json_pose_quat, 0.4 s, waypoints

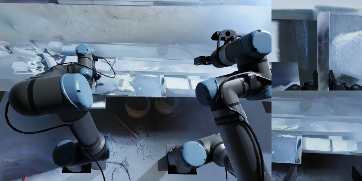R 373 -358 435, 48 2 -88, 2 -100 -1, 87. L 507 264 59, 1 0 -100, -3 -100 0, 19. Camera -92 -35 1033, 47 0 -88, 1 -100 0
{"right": {"position": [0.373, -0.358, 0.435], "rotation": [0.007, -0.969, -0.007, -0.246], "gripper": 0.087}, "left": {"position": [0.507, 0.264, 0.059], "rotation": [0.002, -1.000, 0.016, -0.003], "gripper": 0.019}}

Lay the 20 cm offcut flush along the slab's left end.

{"right": {"gripper": 0.088}, "left": {"position": [0.506, 0.264, 0.053], "rotation": [0.002, -1.000, 0.016, -0.001], "gripper": 0.003}}
